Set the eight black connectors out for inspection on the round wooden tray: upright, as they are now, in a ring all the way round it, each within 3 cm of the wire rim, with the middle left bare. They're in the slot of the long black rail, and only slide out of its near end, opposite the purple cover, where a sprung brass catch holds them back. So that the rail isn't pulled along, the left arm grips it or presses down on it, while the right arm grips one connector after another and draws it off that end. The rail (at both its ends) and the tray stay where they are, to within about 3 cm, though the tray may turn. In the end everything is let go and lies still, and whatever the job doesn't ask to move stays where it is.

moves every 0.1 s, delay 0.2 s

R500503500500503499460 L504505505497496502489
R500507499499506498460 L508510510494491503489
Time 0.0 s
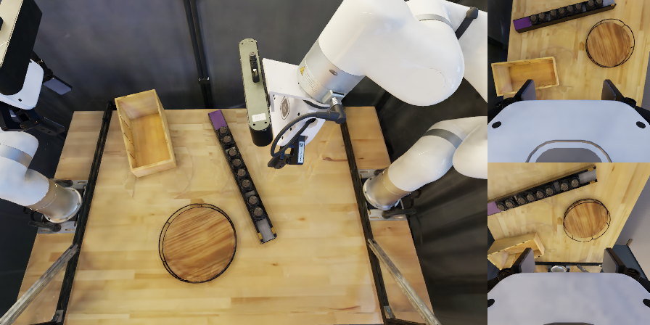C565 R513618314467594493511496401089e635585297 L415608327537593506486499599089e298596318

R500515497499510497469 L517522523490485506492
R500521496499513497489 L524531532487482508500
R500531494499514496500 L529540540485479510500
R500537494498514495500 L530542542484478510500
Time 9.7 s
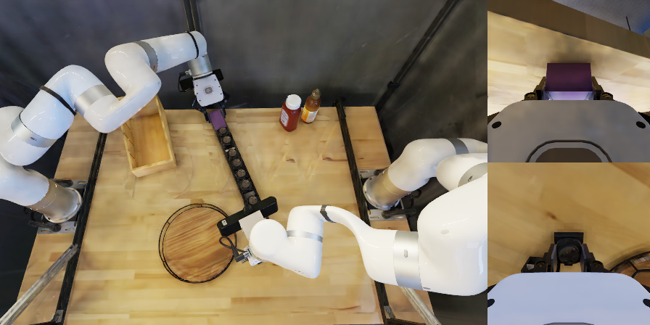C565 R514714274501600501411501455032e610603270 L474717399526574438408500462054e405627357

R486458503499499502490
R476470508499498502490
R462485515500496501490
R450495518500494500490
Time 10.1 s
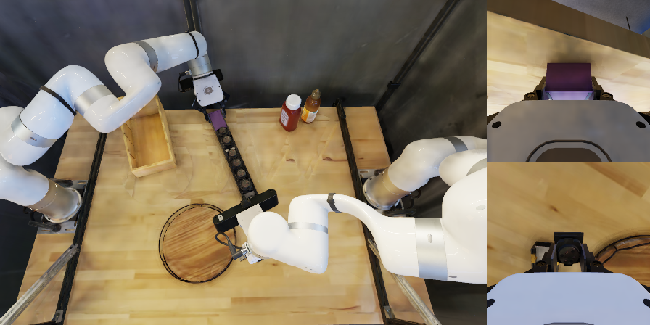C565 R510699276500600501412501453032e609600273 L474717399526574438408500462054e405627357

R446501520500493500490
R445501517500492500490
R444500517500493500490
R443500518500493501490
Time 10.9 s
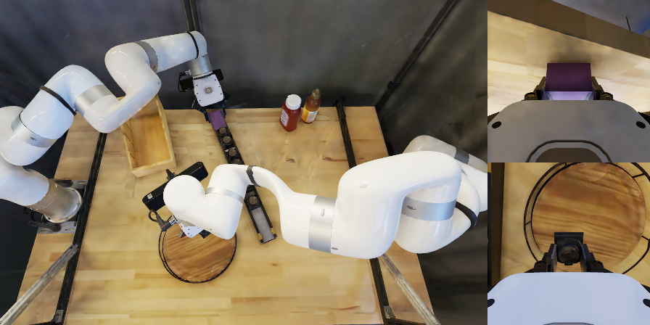C565 R466697293500600500423500436032e571615282 L474717399526574438408500462054e405627357

R465511509500493500490
R482515504500495500490
R494510497
R499503499
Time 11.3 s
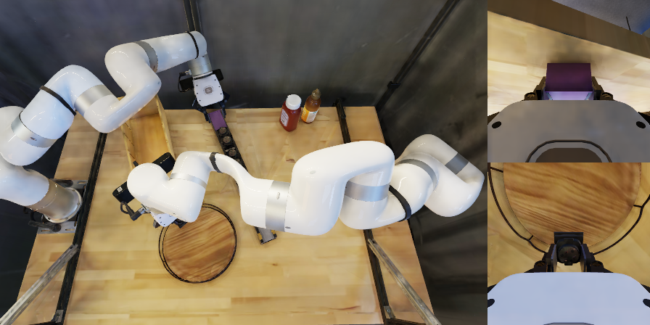C565 R451701298500600500429500430032e558625291 L474717399526574438408500462054e405627357

hold
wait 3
R499507500
R498515501
R499520502
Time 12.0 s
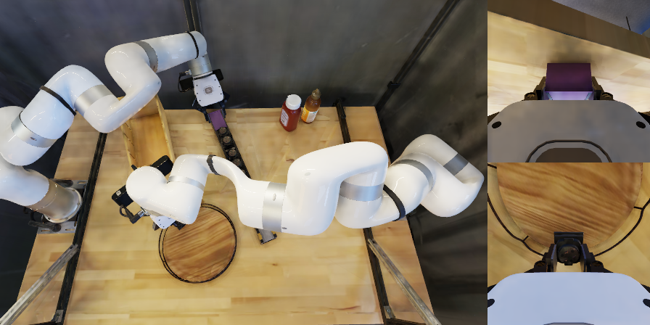C565 R450703297500600500429500429032e556628292 L474717399526574438408500462054e405627357

R500521501
R501515500
R502510500
R500505500500500500517
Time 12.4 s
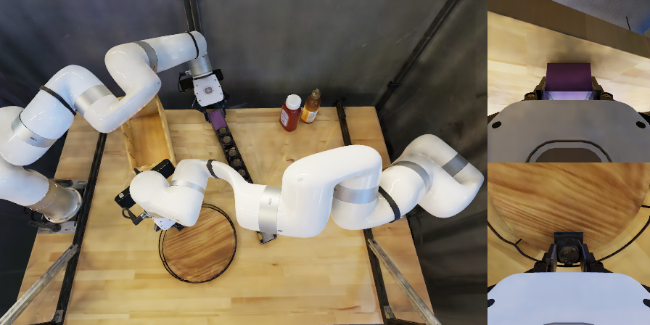C565 R450709298500600500429500430032e556630292 L474717399526574438408500462054e405627357

R500503500500500500517
R501499500500500500515
R501496500500500500505
R502482500
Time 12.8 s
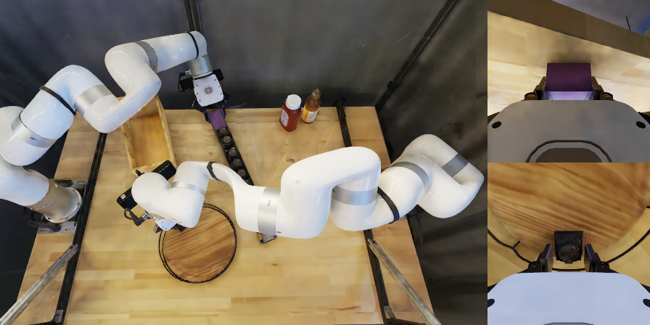C565 R450710298500600500429500429047e556630291 L474717399526574438408500462054e405627357

R503470501
R523469507500504501500
R544477513500508501500
R564489518500514499500
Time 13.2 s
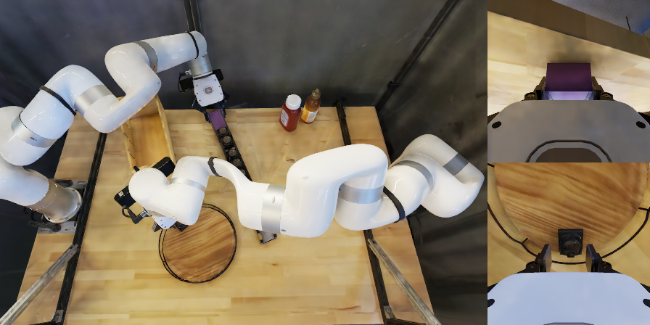C565 R454701299499600501428500430048e561624288 L474717399526574438408500462054e405627357

R570496524500518499500
R574500524499519499500
R573499524499519499500
R571504523500515499500
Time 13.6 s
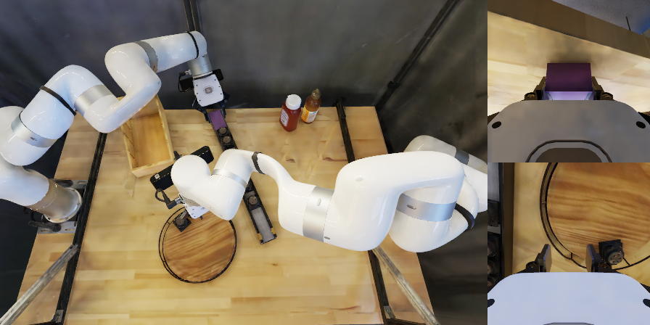C565 R480698305499600501415500447048e581610278 L474717399526574438408500462054e405627357

R569508522500511500500
R548520515499506500500
R527528511
R513526504
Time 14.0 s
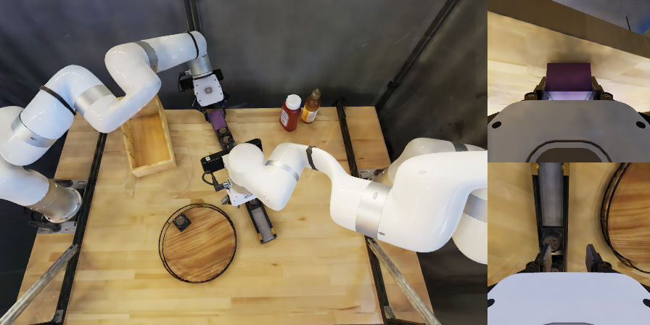C565 R506703314499600500408499462048e597603274 L474717399526574438408500462054e405627357

R506521500
R501510500
R501504500
hold
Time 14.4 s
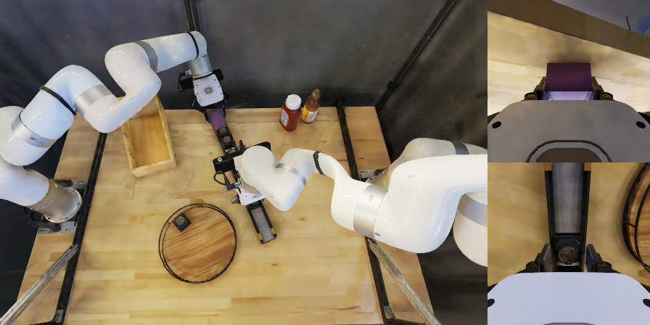C565 R508710314499600500408499462048e597603273 L474717399526574438408500462054e405627357

hold
R501500499501500499460
R501500499501500499460
R501499497500500500463
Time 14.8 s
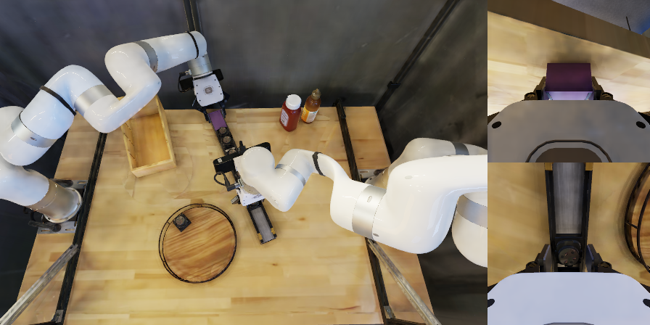C565 R508710314500600500407500462038e597604273 L474717399526574438408500462054e405627357

R502498496500500500468
R507498483500500500468
R512499471500500500468
R517500458
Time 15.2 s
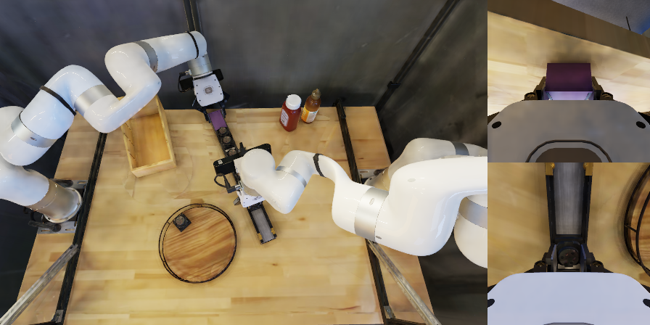C565 R510710309500600500407500462033e602604271 L474717399526574438408500462054e405627357

R520499452
R518499458
R514499468
R512499472
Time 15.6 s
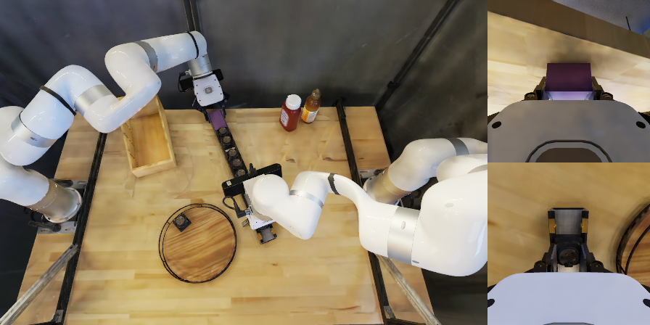C565 R517710293500600500408500461033e611604269 L474717399526574438408500462054e405627357

R512500470
R512500470
R512500471
R508490474
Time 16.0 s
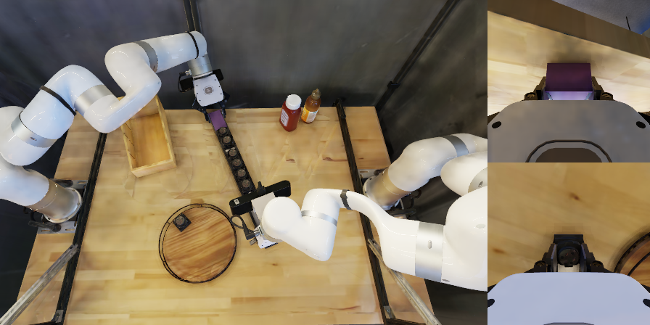C565 R522710281500600500407500462033e619604268 L474717399526574438408500462054e405627357

R504481476
R483472488500495501490
R466468498500489501490
R446477505500484501490
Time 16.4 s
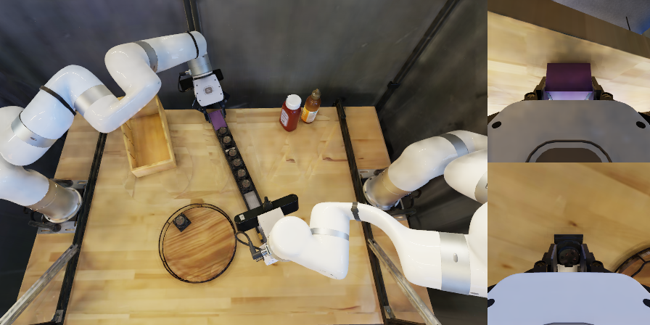C565 R523704272501600501409501458033e620605268 L474717399526574438408500462054e405627357

R435489506500478500490
R432498507500475499490
R432500505500473500490
R433501505500473500490
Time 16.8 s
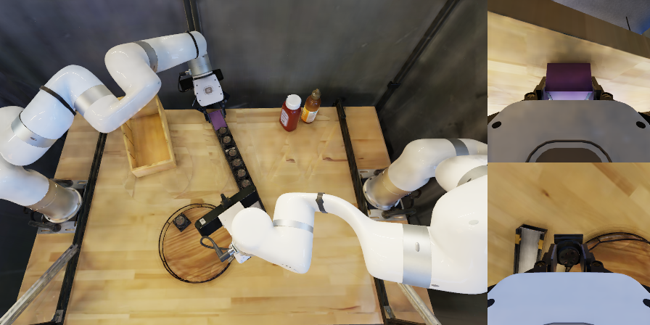C565 R497697276500600500426500432033e601606271 L474717399526574438408500462054e405627357

R432501505500473500490
R431501507500473500490
R431502506501473500490
R435504506501474501490
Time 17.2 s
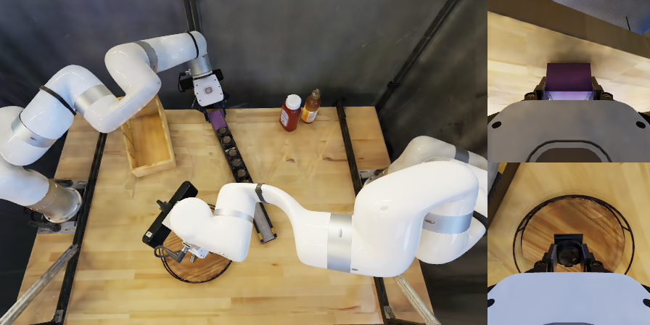C565 R469697280500600500460500409032e575617279 L474717399526574438408500462054e405627357

R442505503500476501490
R465504499500485500490
R481509498501489500490
R488513495500488500490
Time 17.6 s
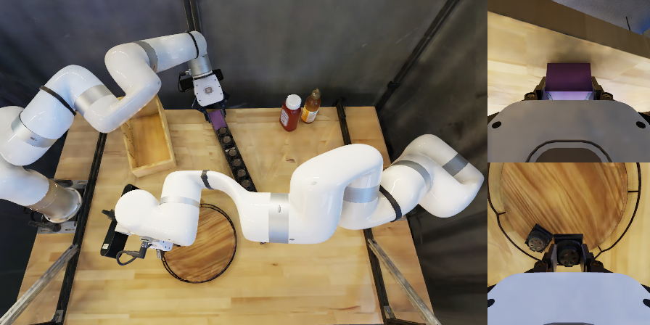C565 R447698284500600500489500401032e554632295 L474717399526574438408500462054e405627357

R493511500500492500490e489521520
R498506499
R501500495
Re502497495
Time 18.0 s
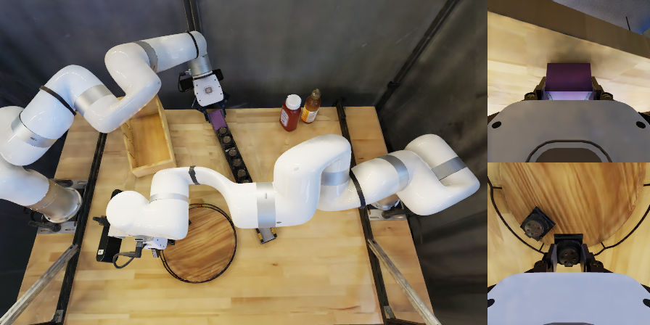C565 R444701283500600500500500400032e548641305 L474717399526574438408500462054e405627357

Re502496494
R503500492497500499490
hold
R499500502
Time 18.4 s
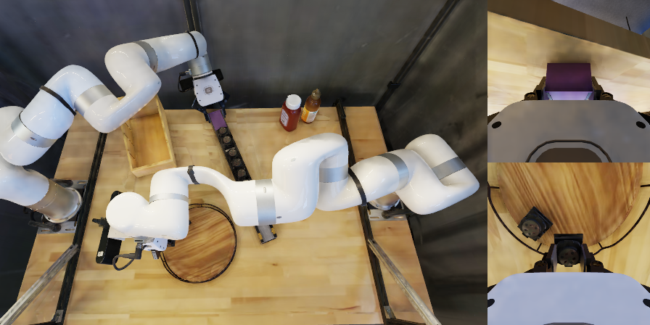C565 R444701282500600499500499400032e548641305 L474717399526574438408500462054e405627357

R499500501
Re502499495
Re502498493
R502500493497500500490e502498493
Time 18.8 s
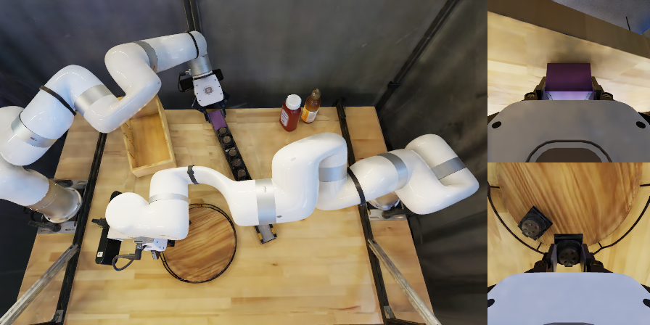C565 R443701284499600503500503400032e548641305 L474717399526574438408500462054e405627357

Re502499493
R499498510504501500490e499504499
R495500517506501501490e497506505
R503504494498498499490e501500496
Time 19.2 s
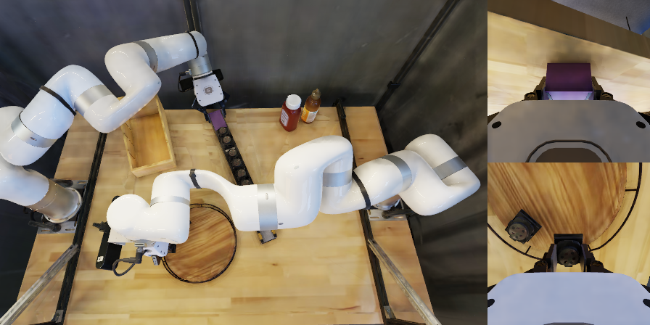C565 R443700284499600502498502400033e549639303 L474717399526574438408500462054e405627357

R508505477496497498490e503499488
R503502496
R497502515505501501490
R501501503
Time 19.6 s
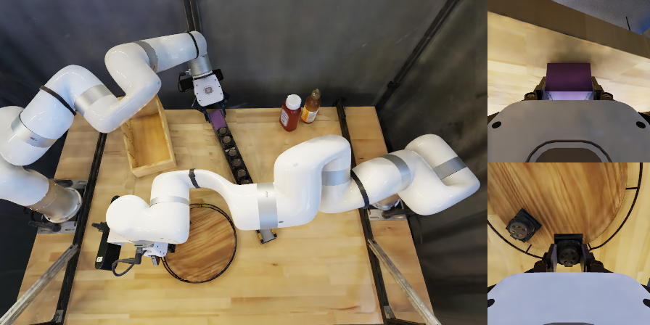C565 R444701282499600499499499400033e548640303 L474717399526574438408500462054e405627357

R503500496
Re498505503
R500501502e497506505
R497500508504500501490e498505505
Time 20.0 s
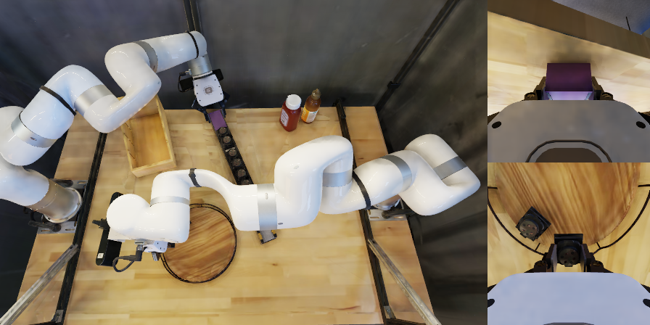C565 R444701281500600498499498400033e548640303 L474717399526574438408500462054e405627357

R499499503e498502507
R501501497
R502501495
hold
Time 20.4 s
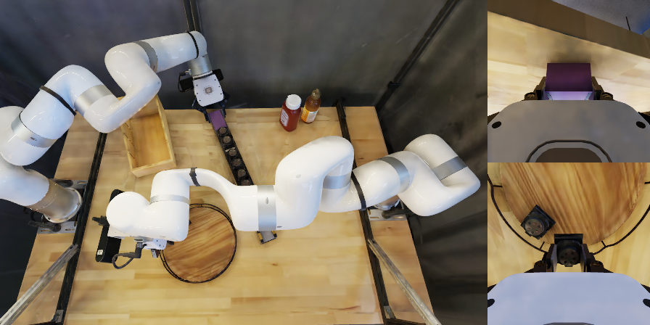C565 R444701282499600500499500400033e548641303 L474717399526574438408500462054e405627357

hold
hold
hold
hold
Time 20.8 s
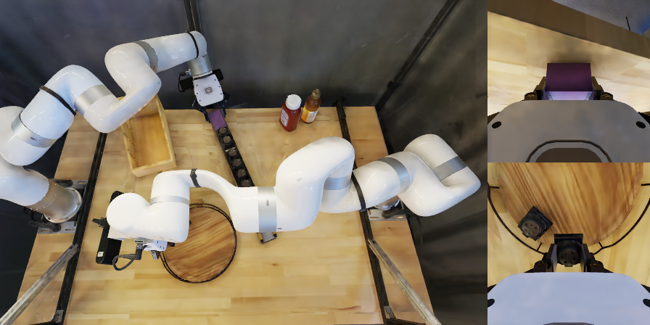C565 R444701283499600500499500400033e548641303 L474717399526574438408500462054e405627357

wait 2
R501508499
R501515499
R502519499e502504492
R501519501
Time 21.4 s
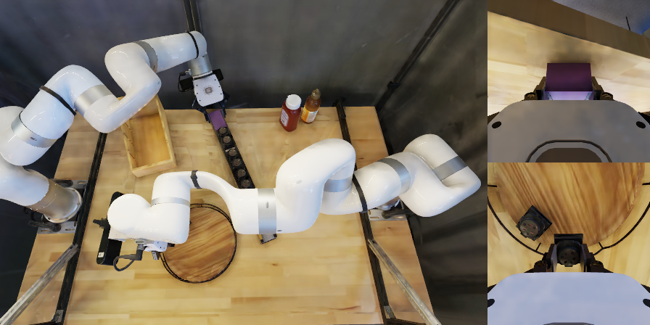C565 R444704282499600500500500400033e549641301 L474717399526574438408500462054e405627357

R501515502
R501509501
R500504500500500500517
R500502500500500500517
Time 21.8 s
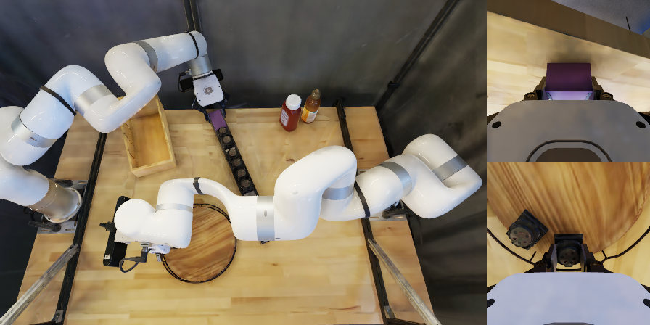C565 R444710282499600500499500400033e550642299 L474717399526574438408500462054e405627357

R500498499500500500515
R500495499500500500505
R501482501
R503470503
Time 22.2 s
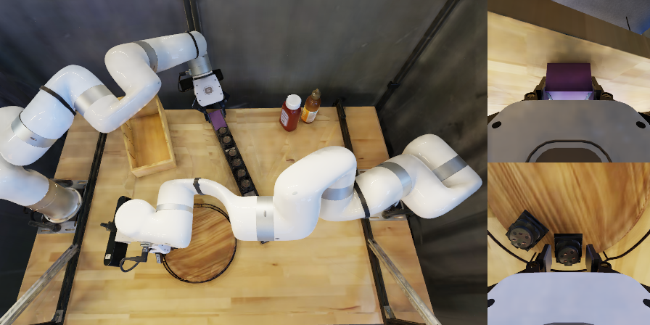C565 R445709282500600500499500400048e551640297 L474717399526574438408500462054e405627357

R514471513500506501500
R518484514500508500500
R532487524500514499500
R544491538500527500500
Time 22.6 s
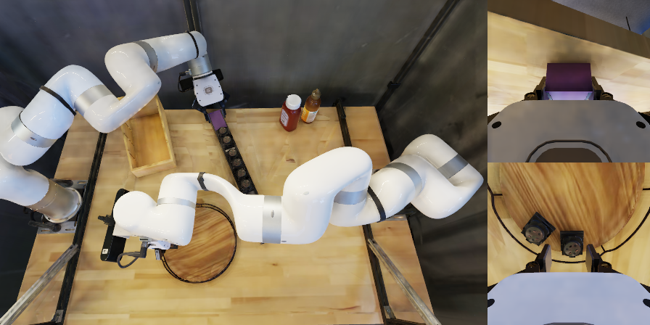C565 R449700285500600500494500400048e557632291 L474717399526574438408500462054e405627357

R557494544499537500500
R560500551499541499500
R560499550500542499500
R560499548500541499500
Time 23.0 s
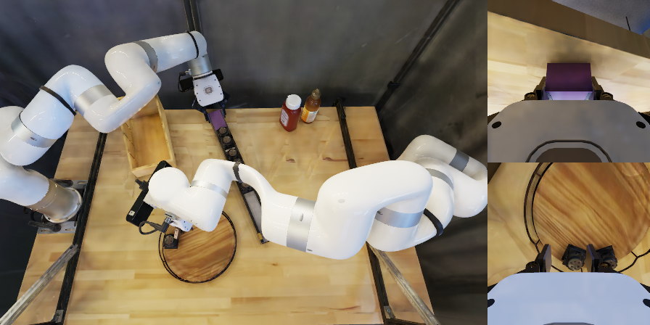C565 R472699303499600500442500418048e573619277 L474717399526574438408500462054e405627357

R559499547500539500500
R557504547500530500500
R555508544500522500500
R539519530500512500500
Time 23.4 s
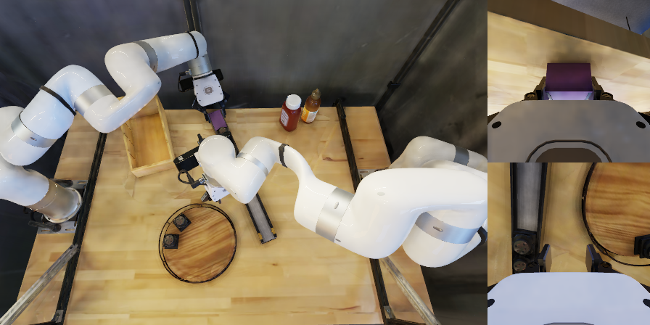C565 R492699320500600501412500452048e584614272 L474717399526574438408500462054e405627357

R521528516500504500500
R510527504
R505521501
R502510500
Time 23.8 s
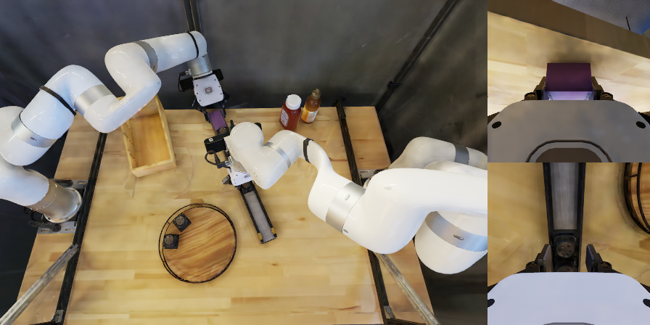C565 R502708328499600501407500462048e587613270 L474717399526574438408500462054e405627357

R502504500
hold
hold
R500500499500500500460
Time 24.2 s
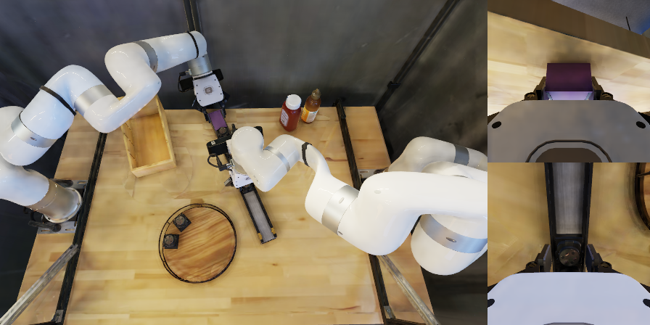C565 R502710328500600501407500462048e586615270 L474717399526574438408500462054e405627357

R500500499500500500460
R501499497500500500463
R502499495500500500468
R507499482500500500468
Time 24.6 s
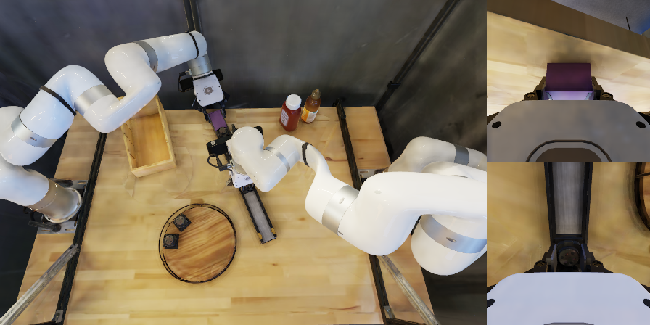C565 R503710328500600501407500462033e588615269 L474717399526574438408500462054e405627357

R512499471500500500468
R519499453
R524499443
R524499440
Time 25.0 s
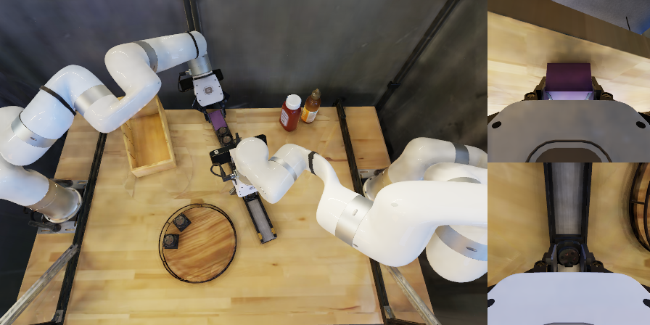C565 R509710312500600501407500463033e599614265 L474717399526574438408500462054e405627357

R522499446
R517499457
R514499467
R512499472
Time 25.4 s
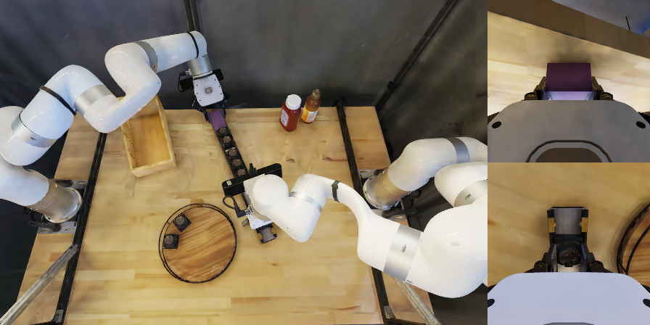C565 R517710293500600501407500462033e613615261 L474717399526574438408500462054e405627357

R512500470
R512500469
R512500470
R508491474
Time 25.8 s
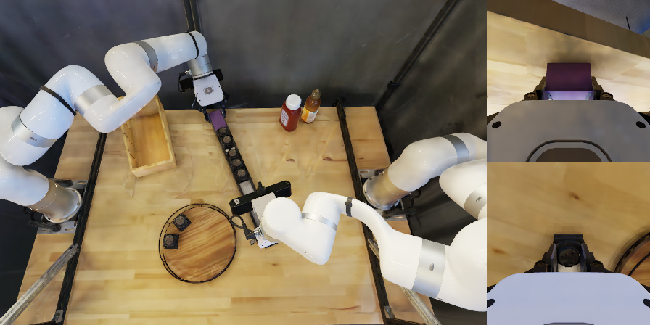C565 R522710280500600501407500463033e623616261 L474717399526574438408500462054e405627357

R504483477
R486473485499505501490
R472468492499510500490
R451476497500517501490
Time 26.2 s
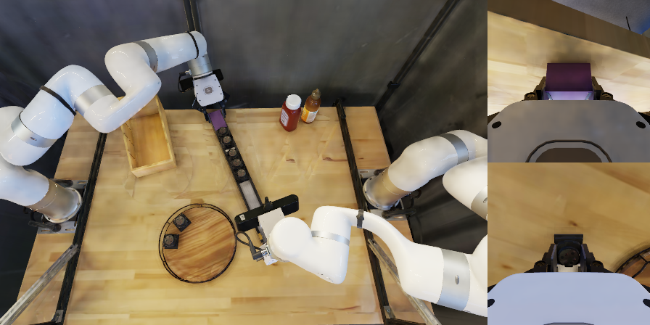C565 R523704272501600501406501465033e623616261 L474717399526574438408500462054e405627357

R438487495500522501490
R435497495500524500490
R434499494500525501490
R435501494501525500490
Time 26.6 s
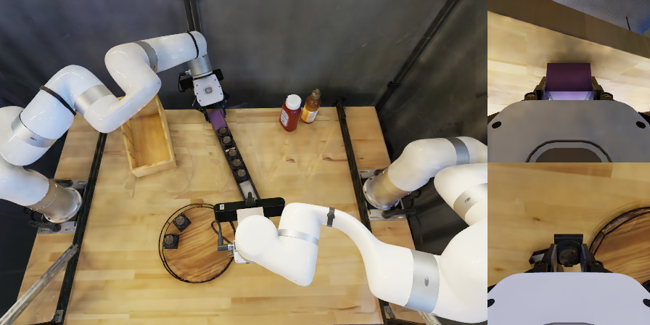C565 R500697271500600500400500498032e605619261 L474717399526574438408500462054e405627357

R435501495501525500490
R434500494501524501490
R435500494500524500490
R439503494500523500490
